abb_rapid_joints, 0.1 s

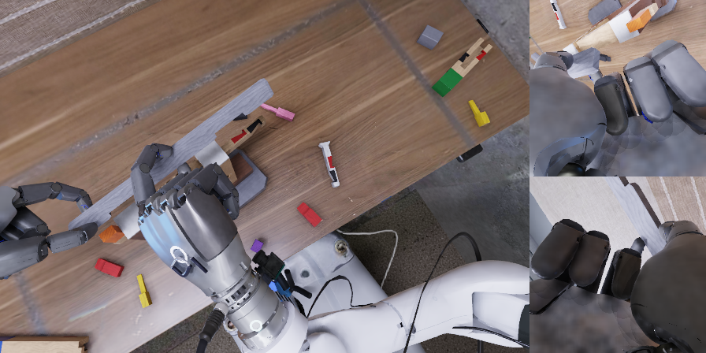R joints -35 -15 -65 -121 -149 -25 59, 537 37 364, 85 -26 -46, -50 -11 -86, 22, tips -21 -149 234, -17 -174 233, -4 -138 138, 19 -142 130, 32 -145 124. L joints 4 69 39 -109 -22 32 -57, 534 165 349, -41 -61 -68, 84 3 -54, 23, tips -47 150 228, -45 180 228, -18 138 131, 4 142 127, 22 145 123. Camera 386 2 768, 18 -11 -98, -54 -84 0
T_ROB_R: MoveAbsJ [-35.0,-15.1,-64.9,-121.3,-148.8,-25.0,58.9], vmax, fine, tool0;
T_ROB_R: g_MoveTo 21.8;
T_ROB_R: Set_thumb [-20.7,-148.6,233.5];
T_ROB_R: Set_index [-17.3,-174.1,233.2];
T_ROB_R: Set_middle [-4.0,-138.1,138.4];
T_ROB_R: Set_ring [18.6,-141.9,130.0];
T_ROB_R: Set_little [32.5,-145.1,123.9];
T_ROB_L: MoveAbsJ [3.7,69.0,39.1,-109.3,-22.3,32.4,-56.8], vmax, fine, tool0;
T_ROB_L: g_MoveTo 23.1;
T_ROB_L: Set_thumb [-46.7,150.3,227.5];
T_ROB_L: Set_index [-44.7,179.6,228.2];
T_ROB_L: Set_middle [-18.4,138.3,130.6];
T_ROB_L: Set_ring [4.3,141.9,127.0];
T_ROB_L: Set_little [22.4,144.5,123.3];

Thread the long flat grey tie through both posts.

T_ROB_R: g_MoveTo 0.0;
T_ROB_R: Set_thumb [-20.8,-148.4,233.6];
T_ROB_R: Set_index [-17.4,-174.2,233.2];
T_ROB_L: MoveAbsJ [4.3,69.2,38.9,-110.0,-22.6,32.8,-56.2], vmax, fine, tool0;
T_ROB_L: g_MoveTo 25.4;
T_ROB_L: Set_thumb [-46.3,150.8,227.3];
T_ROB_L: Set_index [-44.7,179.5,228.2];
T_ROB_L: Set_little [22.3,144.7,123.1];
